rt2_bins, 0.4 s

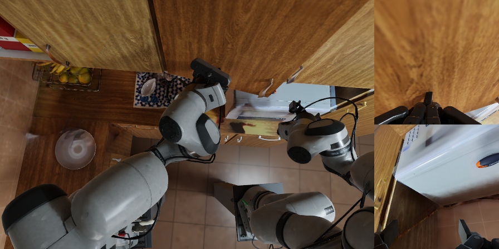R 387 -527 520, 58 -50 -64, 65 76 0, 89. L 491 -124 720, 66 -47 -58, -58 -81 0, 0. Camera 160 4 1496, 19 -1 -98, -6 -100 0

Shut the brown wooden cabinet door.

0 128 128 128 128 128 128 1 140 123 129 127 127 135 254
